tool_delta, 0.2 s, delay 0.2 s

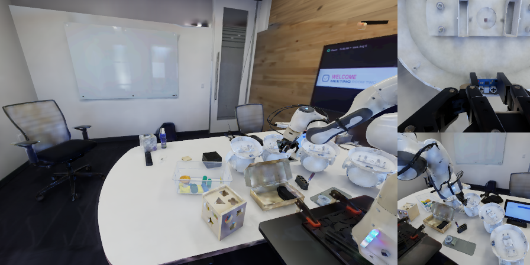R 583 474 974, 2 91 41, 100 0 -5, 29. Camera 655, 1 35 94, 100 -3 0

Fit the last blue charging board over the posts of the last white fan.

R500500505500500501472
